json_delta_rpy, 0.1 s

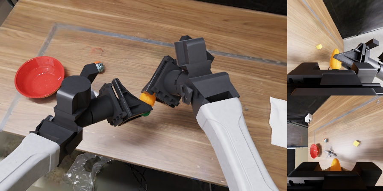R 453 55 174, 42 51 -75, -7 -81 -58, 33. L 402 55 173, 65 -66 -37, 6 -44 90, 32. Camera 155 3 751, 45 10 -89, 22 -98 0

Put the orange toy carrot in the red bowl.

{"right": {"grip": 0.02}, "left": {"grip": 0.03}}
